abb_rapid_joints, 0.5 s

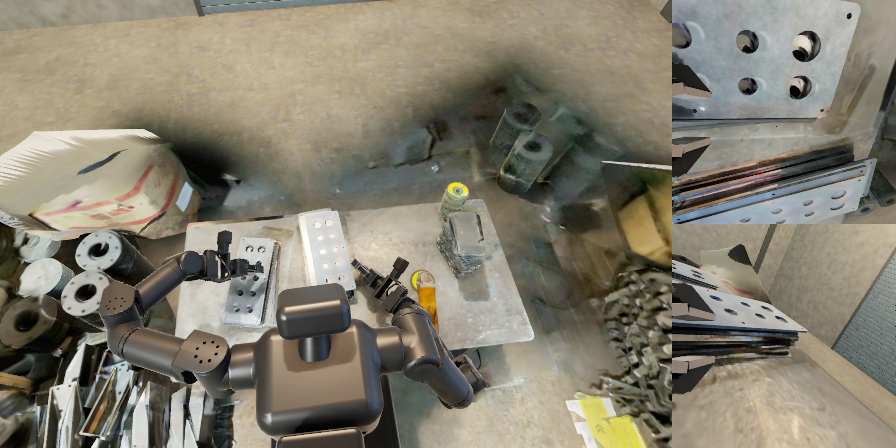R joints 18 -29 11 -108 -80 14 2, 415 -159 62, 81 51 -29, 5 -54 -84, 33. L joints -77 67 -101 -96 120 39 2, 423 222 84, 20 -58 -79, -16 -81 56, 37. Camera -185 -43 1363, 52 -3 -85, -10 -99 -2
T_ROB_R: MoveAbsJ [18.2,-28.9,10.8,-107.9,-80.1,14.3,2.1], vmax, fine, tool0;
T_ROB_R: g_MoveTo 33.0;
T_ROB_L: MoveAbsJ [-77.4,67.1,-101.2,-95.8,119.7,39.3,2.4], vmax, fine, tool0;
T_ROB_L: g_MoveTo 36.7;

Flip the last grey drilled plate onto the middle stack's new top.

T_ROB_R: MoveAbsJ [6.8,-31.4,15.6,-108.5,-69.7,20.1,-13.2], vmax, fine, tool0;
T_ROB_R: g_MoveTo 19.0;
T_ROB_L: MoveAbsJ [-76.9,67.1,-101.7,-95.7,120.1,39.6,2.9], vmax, fine, tool0;
T_ROB_L: g_MoveTo 38.3;
